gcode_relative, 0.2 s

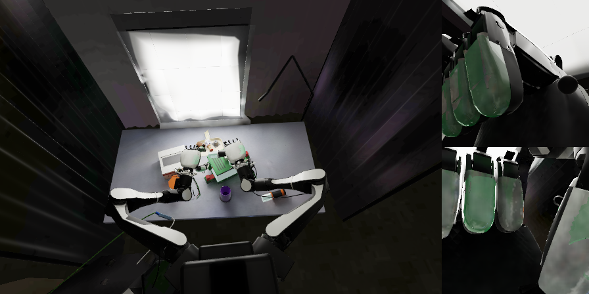R 462 -66 214, 36 64 -68, -81 -14 -57, 33, tips 47 100 70, 48 42 73, 23 73 8, 36 71 -7, 49 71 -22. L 446 66 217, 38 -79 -49, 83 6 55, 55, tips 25 -113 78, 26 -31 82, 18 -73 13, 35 -70 1, 50 -70 -13. Camera -133 8 1280, 51 -2 -86, -9 -100 -2

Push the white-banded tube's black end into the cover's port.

T1 G91 G1 X-1.4 Y3.4 Z-1.3 A1.6 B0.1 C-1.2 S0.0
T2 G91 G1 X0.0 Y0.0 Z0.0 A0.0 B0.0 C0.0 S60.1
